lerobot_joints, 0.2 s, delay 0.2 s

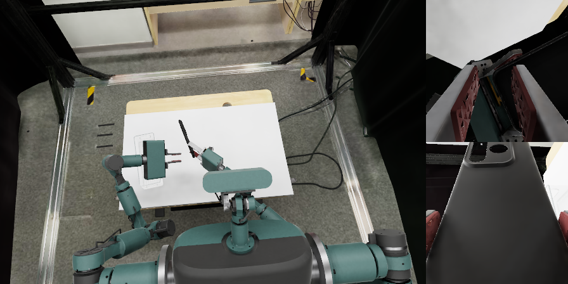R joints 154 -123 61 51 -67 9 -42, 473 129 206, 67 75 1, 1 1 -100, 78. L joints -153 -111 80 -110 -38 111 -86, 446 192 188, 18 -84 -52, 91 -6 42, 22. Camera 32 56 1288, 39 -1 -92, -8 -100 -2
{"right_j1.pos": 153.8, "right_j2.pos": -123.5, "right_j3.pos": 61.4, "right_j4.pos": 51.0, "right_j5.pos": -66.7, "right_j6.pos": 9.3, "right_j7.pos": -41.8, "right_grip.pos": 91, "left_j1.pos": -152.8, "left_j2.pos": -111.2, "left_j3.pos": 80.0, "left_j4.pos": -110.1, "left_j5.pos": -38.0, "left_j6.pos": 110.5, "left_j7.pos": -85.7, "left_grip.pos": 25}

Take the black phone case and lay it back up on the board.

{"right_j1.pos": 153.8, "right_j2.pos": -123.5, "right_j3.pos": 61.4, "right_j4.pos": 51.0, "right_j5.pos": -66.7, "right_j6.pos": 9.3, "right_j7.pos": -41.8, "right_grip.pos": 43, "left_j1.pos": -155.1, "left_j2.pos": -92.2, "left_j3.pos": 102.0, "left_j4.pos": -108.2, "left_j5.pos": -28.2, "left_j6.pos": 112.0, "left_j7.pos": -62.2, "left_grip.pos": 25}
